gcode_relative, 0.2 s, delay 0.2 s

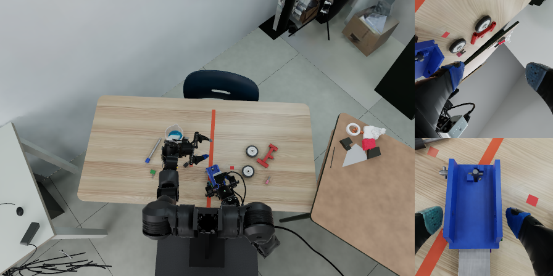R 212 -39 61, 68 28 -68, 40 -92 2, 74. L 347 5 136, 19 -87 -46, 73 -19 66, 73. Camera -41 -6 1324, 35 1 -94, 2 -100 -1

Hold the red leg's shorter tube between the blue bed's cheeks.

T1 G91 G1 X-12.9 Y-5.5 Z15.3 A0.2 B0.0 C0.0 S74.9
T2 G91 G1 X0.0 Y0.0 Z0.0 A0.0 B0.0 C0.0 S72.9
